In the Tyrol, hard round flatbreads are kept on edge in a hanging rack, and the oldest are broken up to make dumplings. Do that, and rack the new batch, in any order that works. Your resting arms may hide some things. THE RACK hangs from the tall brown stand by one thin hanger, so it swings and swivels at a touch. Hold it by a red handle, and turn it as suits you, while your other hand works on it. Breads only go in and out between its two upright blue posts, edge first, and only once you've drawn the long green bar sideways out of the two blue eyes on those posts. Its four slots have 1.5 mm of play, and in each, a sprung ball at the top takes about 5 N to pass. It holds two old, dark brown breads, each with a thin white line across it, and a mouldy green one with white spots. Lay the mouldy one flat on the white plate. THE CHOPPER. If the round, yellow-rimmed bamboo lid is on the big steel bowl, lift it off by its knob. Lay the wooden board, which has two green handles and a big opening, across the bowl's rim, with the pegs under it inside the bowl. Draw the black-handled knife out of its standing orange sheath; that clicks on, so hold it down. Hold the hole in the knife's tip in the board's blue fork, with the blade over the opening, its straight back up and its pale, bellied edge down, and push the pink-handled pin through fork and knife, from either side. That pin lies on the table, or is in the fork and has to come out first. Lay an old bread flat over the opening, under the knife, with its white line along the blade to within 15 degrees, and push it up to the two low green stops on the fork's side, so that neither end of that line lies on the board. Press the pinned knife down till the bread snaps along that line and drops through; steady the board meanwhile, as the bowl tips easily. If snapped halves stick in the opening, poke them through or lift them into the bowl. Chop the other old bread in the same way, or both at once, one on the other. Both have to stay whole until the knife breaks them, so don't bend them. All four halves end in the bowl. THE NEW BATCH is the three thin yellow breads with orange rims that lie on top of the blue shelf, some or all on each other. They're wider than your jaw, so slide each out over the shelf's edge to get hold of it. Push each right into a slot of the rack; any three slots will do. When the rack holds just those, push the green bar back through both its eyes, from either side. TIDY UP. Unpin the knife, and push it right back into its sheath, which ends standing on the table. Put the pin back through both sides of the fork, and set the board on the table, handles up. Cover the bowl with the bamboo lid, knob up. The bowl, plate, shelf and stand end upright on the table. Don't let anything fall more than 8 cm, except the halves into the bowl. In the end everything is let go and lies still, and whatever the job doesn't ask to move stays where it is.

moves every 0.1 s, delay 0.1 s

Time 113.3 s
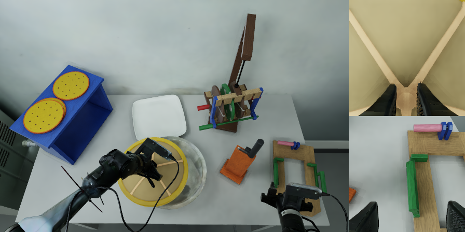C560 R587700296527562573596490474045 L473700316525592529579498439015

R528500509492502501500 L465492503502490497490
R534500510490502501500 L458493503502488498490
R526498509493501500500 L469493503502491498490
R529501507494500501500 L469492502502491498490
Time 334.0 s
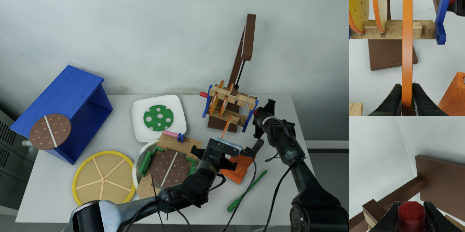C560 R577691362506568573470571437017 L535682327539551577589500455006

L502496506
L502495508
L501496509
L500496509
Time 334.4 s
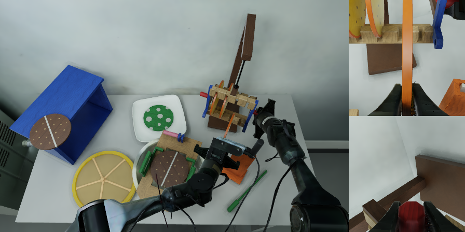C560 R577691362506568573470571437017 L537682328539550577589500455006

L499497510
L498498507
L497498504
L496498502
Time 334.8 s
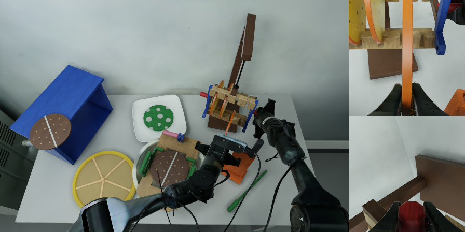C560 R577691362506568573470571437017 L537682330539550578589501455006

L496497502
L496497502
L497497502
L498498501
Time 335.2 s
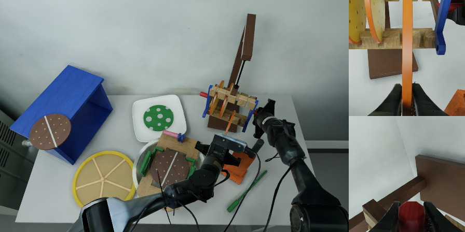C560 R577691362506568573470571437017 L537682330538550578589501455006

L498498501
hold
hold
hold
